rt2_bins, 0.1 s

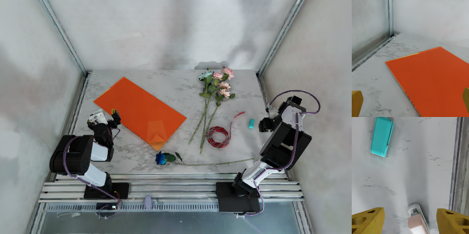R 281 -489 92, 17 -2 -99, -2 -100 2, 50. L 353 353 124, 94 30 -16, 32 -94 13, 93. Camera -162 -8 967, 51 -1 -86, -1 -100 1

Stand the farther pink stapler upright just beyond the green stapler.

0 120 126 128 129 128 135 102 128 128 128 128 128 128 0
